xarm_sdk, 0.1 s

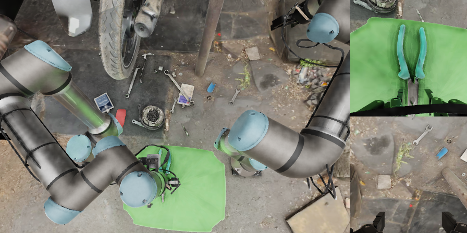R 510 -452 458, 43 13 -90, -27 96 1, 88. L -128 16 306, 9 -13 -99, 4 -99 14, 36. Camera -150 -22 1049, 36 1 -93, 4 -100 1
right.set_servo_cartesian([510.2, -451.5, 458.3, 179.2, 26.4, -164.8])
right.set_gripper_position(850)
left.set_servo_cartesian([-127.6, 16.4, 305.7, 172.0, -5.1, 2.8])
left.set_gripper_position(350)

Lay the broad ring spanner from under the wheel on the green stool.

right.set_servo_cartesian([510.1, -451.5, 458.3, 179.2, 26.4, -164.8])
left.set_servo_cartesian([-127.6, 16.5, 318.2, 171.9, -5.0, 2.8])
left.set_gripper_position(346)
